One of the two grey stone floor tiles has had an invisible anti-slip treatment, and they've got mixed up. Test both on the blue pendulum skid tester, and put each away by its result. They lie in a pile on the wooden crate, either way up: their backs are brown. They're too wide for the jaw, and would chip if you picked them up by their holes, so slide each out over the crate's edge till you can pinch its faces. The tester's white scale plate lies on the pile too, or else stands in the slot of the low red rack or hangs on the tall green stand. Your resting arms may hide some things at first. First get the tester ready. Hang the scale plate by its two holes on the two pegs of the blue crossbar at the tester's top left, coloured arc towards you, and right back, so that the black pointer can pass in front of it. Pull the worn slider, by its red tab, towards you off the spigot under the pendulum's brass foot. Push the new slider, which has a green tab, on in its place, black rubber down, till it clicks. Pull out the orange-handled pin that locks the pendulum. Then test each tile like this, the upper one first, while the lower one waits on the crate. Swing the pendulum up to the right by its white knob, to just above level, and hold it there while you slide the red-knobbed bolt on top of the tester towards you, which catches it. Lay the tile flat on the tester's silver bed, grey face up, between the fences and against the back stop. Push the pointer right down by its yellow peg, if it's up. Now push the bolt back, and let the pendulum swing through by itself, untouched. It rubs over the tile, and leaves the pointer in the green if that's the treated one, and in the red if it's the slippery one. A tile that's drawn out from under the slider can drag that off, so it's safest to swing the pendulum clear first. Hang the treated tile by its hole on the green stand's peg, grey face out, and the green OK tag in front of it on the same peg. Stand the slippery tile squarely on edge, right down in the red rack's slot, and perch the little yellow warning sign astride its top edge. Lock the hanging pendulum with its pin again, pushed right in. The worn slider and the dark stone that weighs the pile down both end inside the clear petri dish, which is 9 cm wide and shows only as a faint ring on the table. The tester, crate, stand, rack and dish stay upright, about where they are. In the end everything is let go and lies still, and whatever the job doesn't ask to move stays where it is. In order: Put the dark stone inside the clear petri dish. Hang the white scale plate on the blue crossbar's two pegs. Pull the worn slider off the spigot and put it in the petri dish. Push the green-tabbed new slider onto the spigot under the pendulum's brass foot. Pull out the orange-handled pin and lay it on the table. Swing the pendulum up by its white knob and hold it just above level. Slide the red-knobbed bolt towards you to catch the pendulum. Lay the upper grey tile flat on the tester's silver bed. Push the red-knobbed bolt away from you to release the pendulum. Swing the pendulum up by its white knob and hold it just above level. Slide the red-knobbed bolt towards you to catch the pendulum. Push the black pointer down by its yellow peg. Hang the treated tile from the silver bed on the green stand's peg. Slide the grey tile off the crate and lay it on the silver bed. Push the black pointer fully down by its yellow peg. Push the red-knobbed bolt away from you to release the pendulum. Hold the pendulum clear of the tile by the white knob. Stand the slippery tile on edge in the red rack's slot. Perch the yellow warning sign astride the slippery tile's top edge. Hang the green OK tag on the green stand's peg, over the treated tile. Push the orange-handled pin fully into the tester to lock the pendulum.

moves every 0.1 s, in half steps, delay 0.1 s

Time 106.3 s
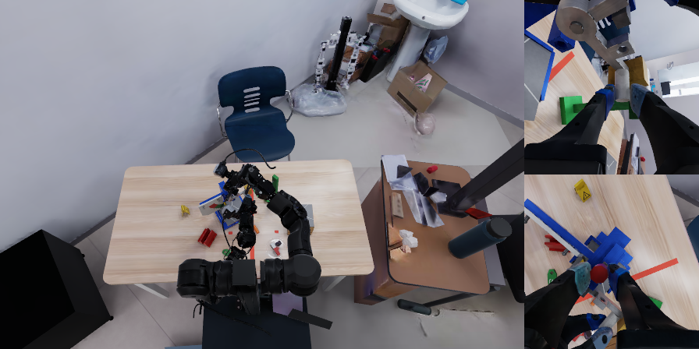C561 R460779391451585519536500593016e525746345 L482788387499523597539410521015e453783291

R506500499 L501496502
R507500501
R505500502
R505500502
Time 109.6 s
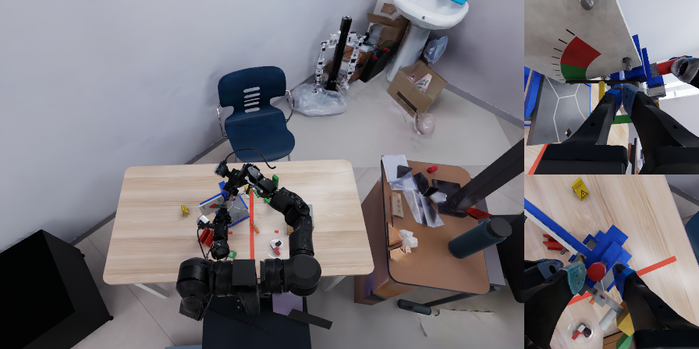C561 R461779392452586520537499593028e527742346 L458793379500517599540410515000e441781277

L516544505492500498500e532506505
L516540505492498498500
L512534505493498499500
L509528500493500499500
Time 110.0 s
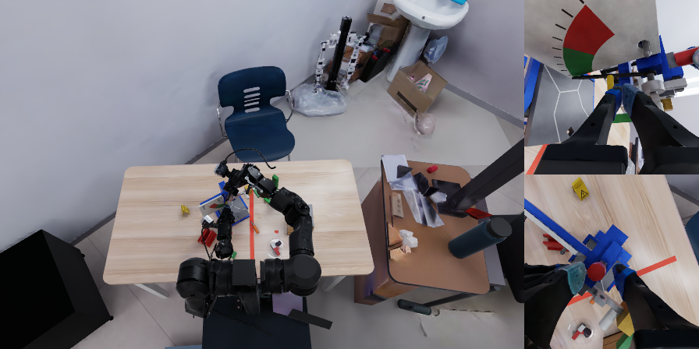C561 R461779392452586520537499593028e527742346 L460797381499517599539409516000e444782278

L504522495493500499500
L509516472493500499500
L516512447493500499500
L512520436490502515514
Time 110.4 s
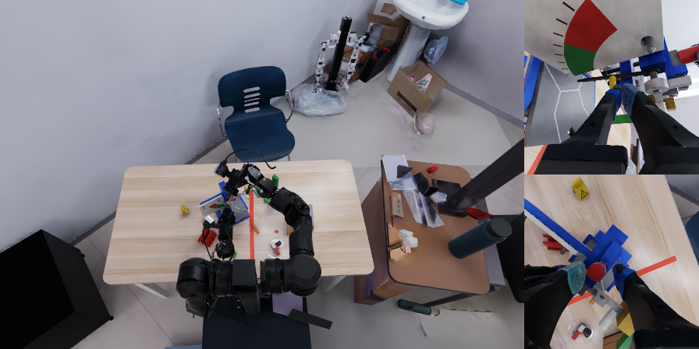C561 R461779392452586520537499593028e527742346 L462796376499517599541410516001e444781276

L501530440488504532507
L493536451489508545506e459486475
L494538456489510550500e458486482
L498536460491510553505
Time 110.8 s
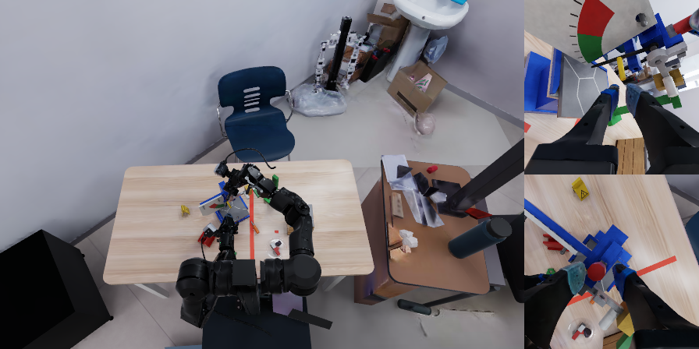C561 R461779392452586520537499593028e527742346 L462799369498518598564425515007e440779271

L501536461492510551505
L504536466492510551507
L503538469493510552500
L505536472494512551506
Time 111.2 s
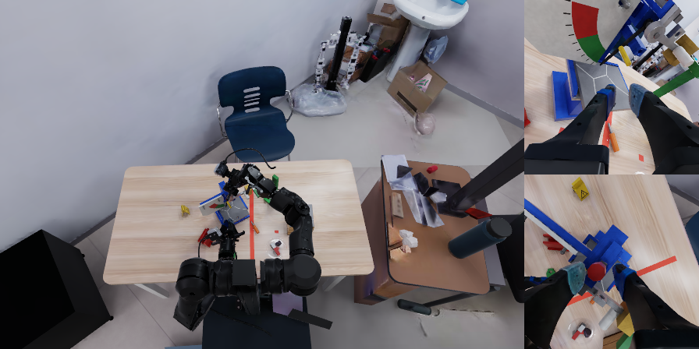C561 R461779392452586520537499593028e527742346 L463801364499517599589456508016e435777270

L506534474497512552500
L506534478497510552507
L509532483499510551505e507500496
L509530488501512552507e514502492
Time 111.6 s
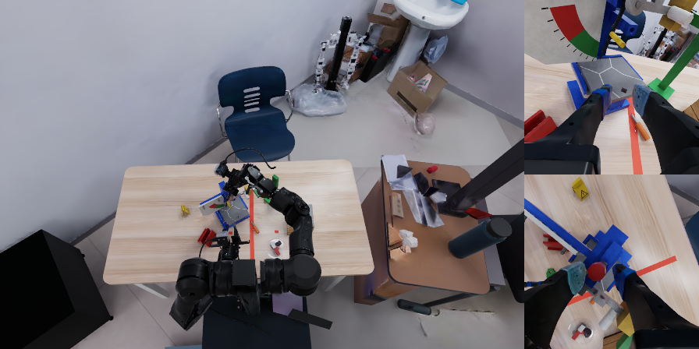C561 R461779392452586520537499593028e527742346 L466804362503513599599487498023e433777271

L505534488499508551500
L501536490499506551506
L507530492501508552500
L507528496503510551505e517504497
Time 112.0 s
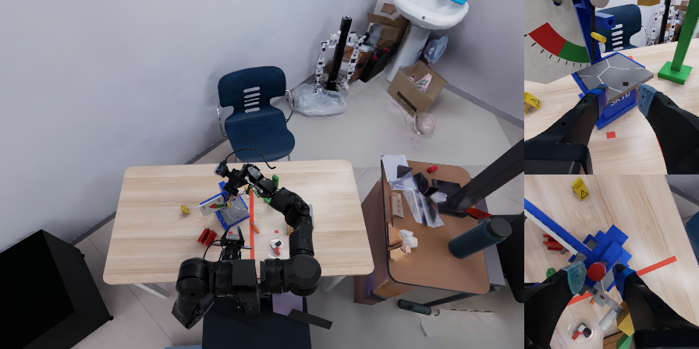C561 R461779392452586520537499593028e527742346 L469806361506510599597523491030e435778272

L505528497503510551500e526504493
L498530501505504550505
L500532500505506550500
L499530507507506549500
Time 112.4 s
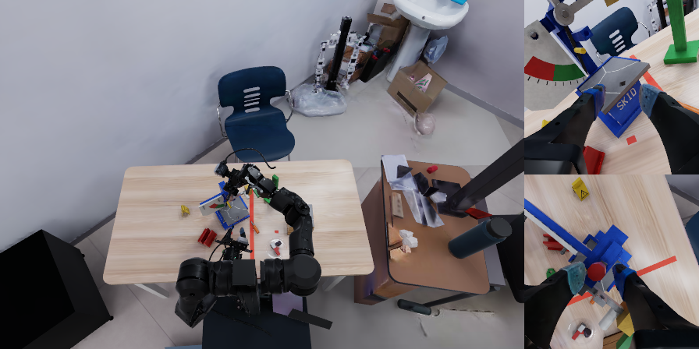C561 R461779392452586520537499593028e527742346 L471809362512507599581556486036e437779274

L505524509508506551500e527506503
L501526511508504551500e534508499
L495526512507502546500
L495530512507504549500
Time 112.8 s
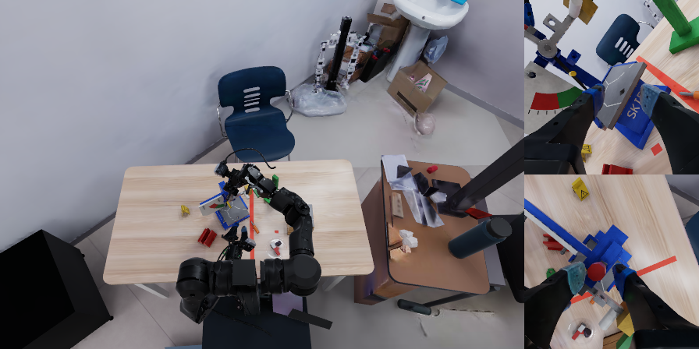C561 R461779392452586520537499593028e527742346 L476813365520504598552585487036e441781277

L495524519509504550500
L496522521511504549500e516506521
L496524521513504548500e514506524
L492524523513502548500
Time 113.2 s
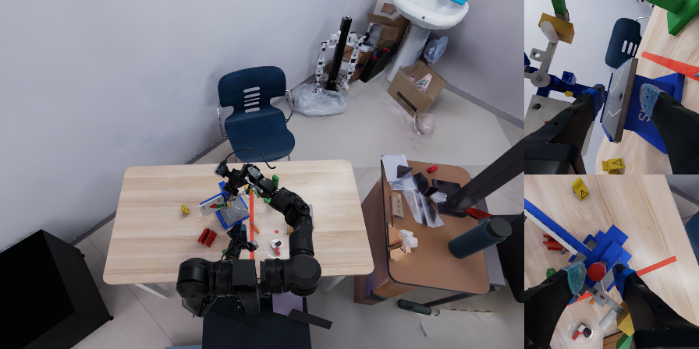C561 R461779392452586520537499593028e527742346 L477815369524502597522597493036e442782282

L493522524513502548500
L493516513507500528500
L496510500501498506500e491500509
L496508493e492498502
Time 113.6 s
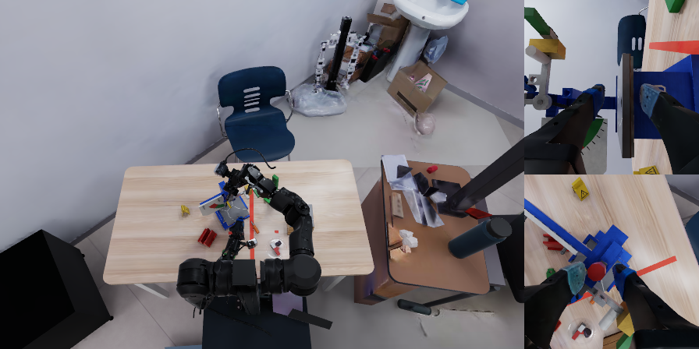C561 R461779392452586520537499593028e527742346 L476817373525501597500600499036e443783287

L493508492
L487508493
L490508494
L493506495
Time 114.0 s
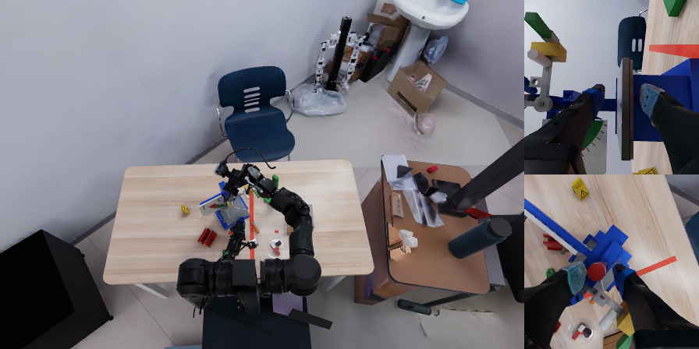C561 R461779392452586520537499593028e527742346 L476817373525500597501600500036e442783287

L495504496
L496502497
hold
hold
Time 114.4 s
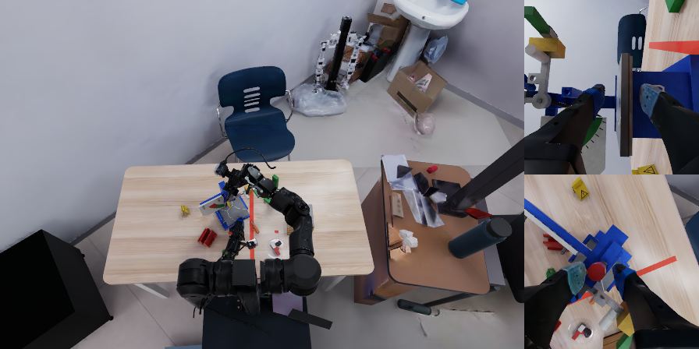C561 R461779392452586520537499593028e527742346 L476817373525500597501600500036e442783288

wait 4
L504502516
L509504532503500501500
L512500546
L518494549e503498555
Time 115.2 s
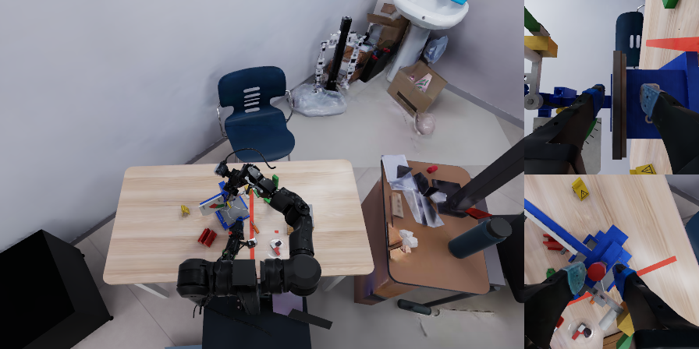C561 R461779392452586520537499593028e527742346 L476819377524501597500600499036e443783291

L509496529500502500464e494498538
L509494511501504502464
L497498504500500500479
L500498504500500500493
